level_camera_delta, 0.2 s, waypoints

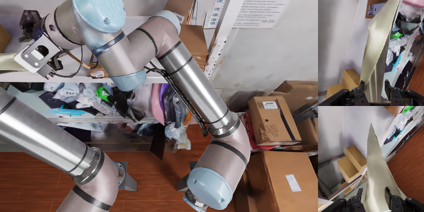R -339 318 349, -83 51 23, 27 72 -63, 47. L -533 325 272, -24 70 67, 29 71 -64, 44. Camera 1186, 2 87 50, 100 -2 0

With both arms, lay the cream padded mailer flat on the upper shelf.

R474568553529510508460 L469570576531511509460
